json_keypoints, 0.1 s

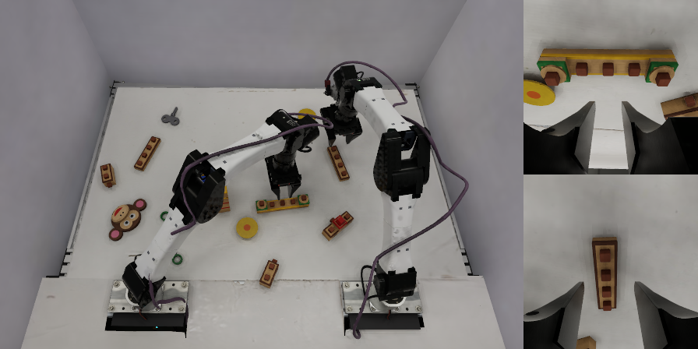R 460 -231 75, 23 3 -97, 23 -97 2, 53. L 274 -50 81, -1 -1 -100, 18 -98 0, 30. Camera -167 21 965, 49 -1 -87, 0 -100 1
{"right": {"points": [432.1, -235.1, 191.9, 451.5, -195.7, 74.3, 468.2, -267.2, 76.0]}, "left": {"points": [275.4, -49.6, 200.5, 278.3, -75.2, 80.6, 269.4, -25.7, 80.4]}}

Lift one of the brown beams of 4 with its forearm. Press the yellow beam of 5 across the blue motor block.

{"right": {"points": [438.6, -233.5, 178.8, 459.9, -190.7, 62.7, 477.2, -262.0, 62.8]}, "left": {"points": [276.1, -52.0, 195.1, 280.7, -75.8, 74.9, 272.4, -26.9, 75.2]}}
